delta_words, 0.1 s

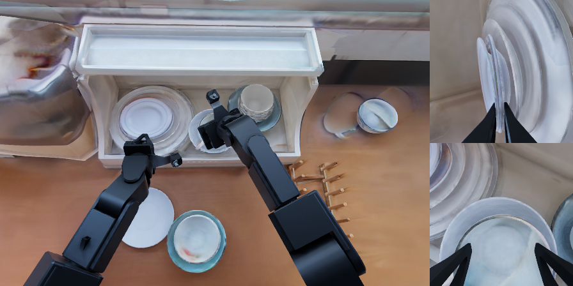R 37 695 338, -29 84 46, 86 1 52, 78. L -160 691 297, -4 45 89, 2 89 -45, 9. Camera 782, 5 92 38, 100 -5 0

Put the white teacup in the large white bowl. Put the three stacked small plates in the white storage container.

R left 6 down 5 away 2 ccw 1 tipright 1 open 22 L right 8 up 1 away 12 cw 1 close 9
